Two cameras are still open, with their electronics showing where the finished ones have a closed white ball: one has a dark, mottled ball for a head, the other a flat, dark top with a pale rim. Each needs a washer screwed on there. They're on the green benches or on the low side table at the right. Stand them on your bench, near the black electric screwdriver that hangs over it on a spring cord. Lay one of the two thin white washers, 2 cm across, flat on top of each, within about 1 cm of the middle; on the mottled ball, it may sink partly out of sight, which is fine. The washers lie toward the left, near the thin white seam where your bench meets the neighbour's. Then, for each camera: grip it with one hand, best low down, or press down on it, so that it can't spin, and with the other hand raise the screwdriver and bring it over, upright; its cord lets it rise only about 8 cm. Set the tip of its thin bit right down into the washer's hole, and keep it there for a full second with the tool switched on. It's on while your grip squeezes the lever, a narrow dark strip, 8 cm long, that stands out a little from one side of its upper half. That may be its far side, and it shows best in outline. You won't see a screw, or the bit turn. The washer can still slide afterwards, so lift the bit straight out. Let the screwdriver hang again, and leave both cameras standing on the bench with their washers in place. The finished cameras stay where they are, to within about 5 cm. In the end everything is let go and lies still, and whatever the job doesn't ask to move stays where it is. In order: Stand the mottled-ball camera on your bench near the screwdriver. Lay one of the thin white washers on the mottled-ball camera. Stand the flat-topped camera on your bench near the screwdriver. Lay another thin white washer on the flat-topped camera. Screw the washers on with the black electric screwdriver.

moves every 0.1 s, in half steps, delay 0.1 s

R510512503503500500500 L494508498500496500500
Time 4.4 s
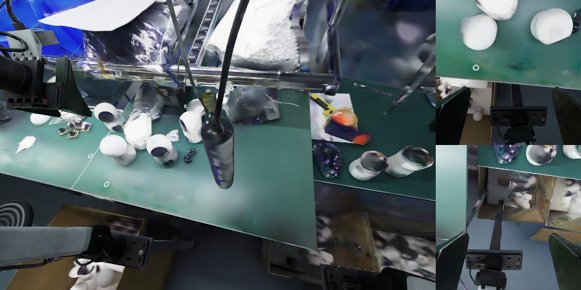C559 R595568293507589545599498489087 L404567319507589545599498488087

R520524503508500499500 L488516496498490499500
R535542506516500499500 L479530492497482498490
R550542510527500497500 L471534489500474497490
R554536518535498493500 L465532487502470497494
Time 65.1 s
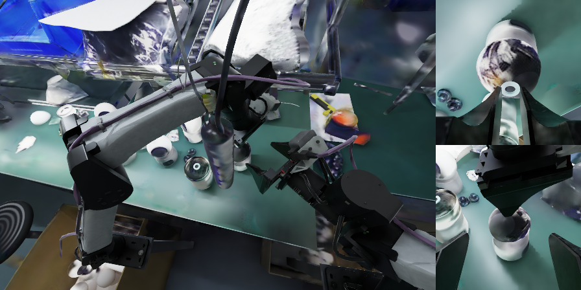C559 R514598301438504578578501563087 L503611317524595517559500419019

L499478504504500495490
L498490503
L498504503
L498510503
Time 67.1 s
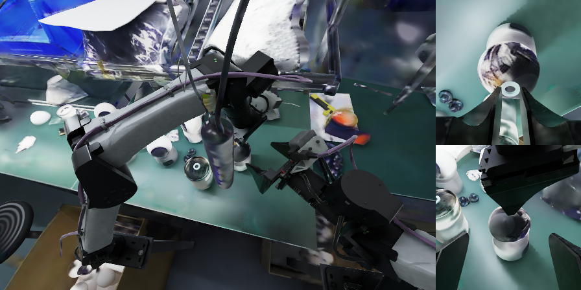C559 R514598301438504578578501563087 L504611318525595517559500419019

L497530500495500506490
L499530502495498506490
L499522502496498505490
L499520502
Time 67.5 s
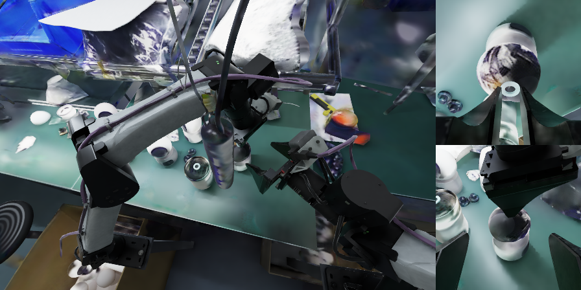C559 R514598301438504578578501563087 L504612318524596517559500419019

L499518502
L500516500
L499514502
L499508502
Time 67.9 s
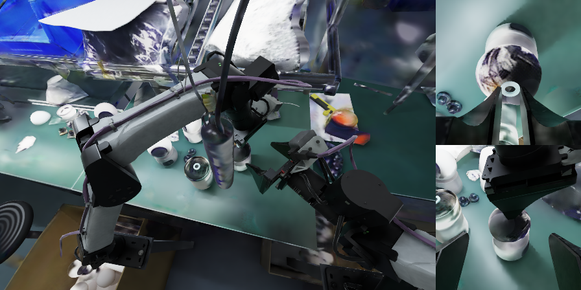C559 R514598301438504578578501563087 L504614318522596516559500419019

hold
hold
hold
hold
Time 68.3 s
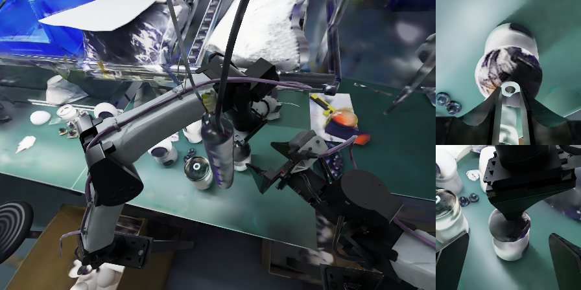C559 R514598301438504578578501563087 L504615318522596515559500419019

hold
L500500500500500500515
L500500500500500500515
L500500500500500500512
hold
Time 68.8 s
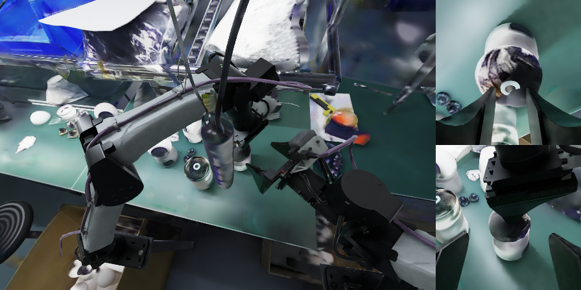C559 R514598301438504578578501563087 L504615318522596515559500419033

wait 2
L500490500501500498500
L500482500502500497500
L496458499506500492500
L492434497509500487500
L467412491511496486500
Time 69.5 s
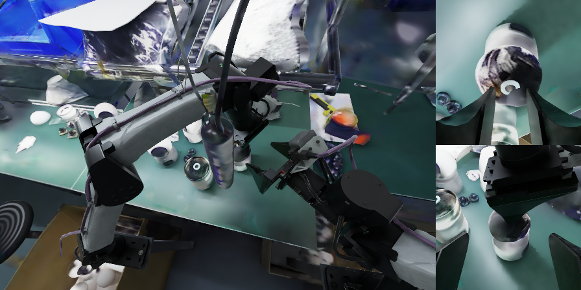C559 R514598301438504578578501563087 L504614318522596516559500419033

L440392483512494484500
L421394479512492487500
L417408481512490487500
L423430483511490488500
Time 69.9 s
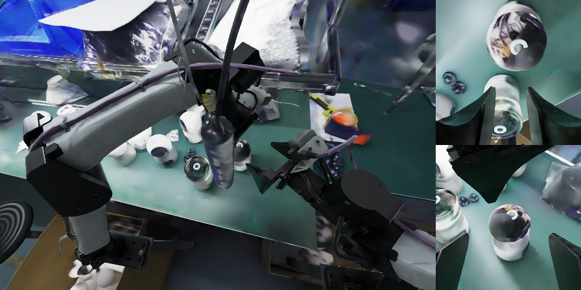C559 R514598301438504578578501563087 L495603315524595518561500421033

L424450481511490488500
L425456484512490487500
L441460489513492485500
L450458493515492483500
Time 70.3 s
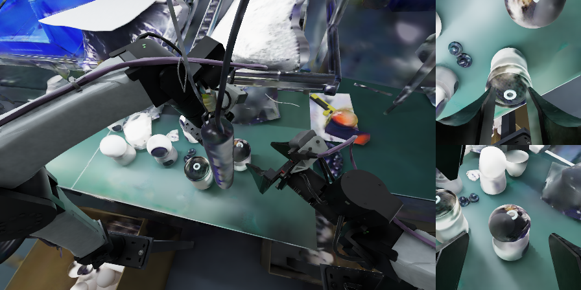C559 R514598301438504578578501563087 L480598310524595520565500424033

L455462494517492483500
L464470496515494486500
L474472498514496488500
L490468500516498485500
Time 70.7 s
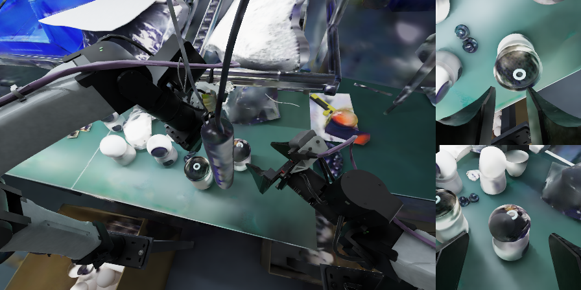C559 R514598301438504578578501563087 L472594308526594523568500427033

L494470495517502483500
L493454480525504473511
L493434470533506465511
L492420460540510455514
